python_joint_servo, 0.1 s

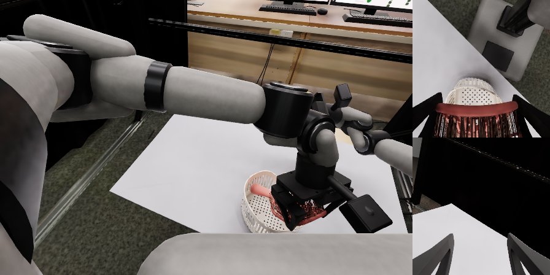R joints -22 52 -32 -81 60 -46 -88, 488 -156 211, -6 100 7, 93 3 38, 55. L joints -73 21 -81 -126 2 25 -75, 220 -125 178, -35 -8 -93, -35 94 5, 71. Torso joints 507. Base. Camera 62 62 559, 69 0 -72, 0 -100 0
right.servo_j([-0.386, 0.905, -0.562, -1.407, 1.046, -0.804, -1.532])
right.gripper.move(0.055)
left.servo_j([-1.267, 0.362, -1.422, -2.208, 0.041, 0.428, -1.302])
left.gripper.move(0.071)
torso.move(0.507)
base.move(0.000, 0.000, 0.000)

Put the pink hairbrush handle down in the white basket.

left.servo_j([-1.249, 0.353, -1.448, -2.186, 0.018, 0.416, -1.284])
left.gripper.move(0.031)
base.move(0.000, 0.000, 0.001)
